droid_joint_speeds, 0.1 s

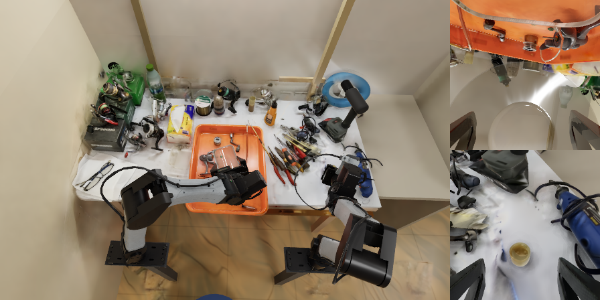R joints -18 71 18 21 2 2, 315 -421 84, 79 -31 -52, -36 -93 0, 64. L joints -65 109 71 -26 -62 108, 305 6 130, 89 19 -42, -28 94 -17, 81. Camera -155 0 960, 53 2 -85, 3 -100 0

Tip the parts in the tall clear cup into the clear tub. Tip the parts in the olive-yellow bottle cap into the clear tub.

[0.00, 0.00, 0.00, 0.00, 0.00, 0.00, 0.34, 0.11, -0.25, -0.28, 0.44, 0.12, -0.32, 0.22]
